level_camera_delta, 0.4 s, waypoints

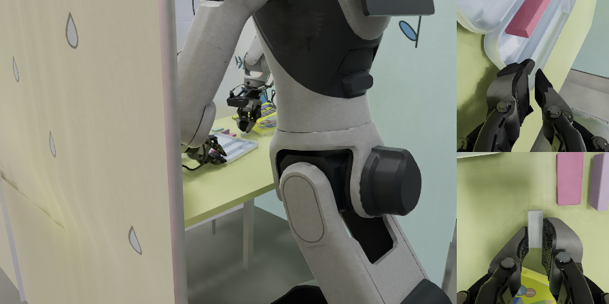R 60 465 1476, -19 95 -26, -80 0 60, 13. L -18 462 1218, 69 49 53, 43 -87 25, 0. Camera 484, 0 35 94, 100 0 0

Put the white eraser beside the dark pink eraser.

R498502499500500500515 L500502498499500501501
